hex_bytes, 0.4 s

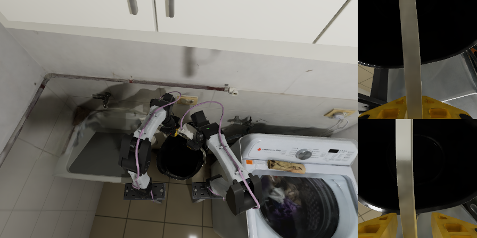R 88 845 316, -21 96 18, 55 -3 84, 29. L 2 858 372, 38 92 -11, 54 -12 83, 7. Camera 988, 2 88 47, 100 -2 0

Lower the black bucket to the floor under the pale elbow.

8057FB7FE80E7F67F4FFF8058098017F180380EFFF
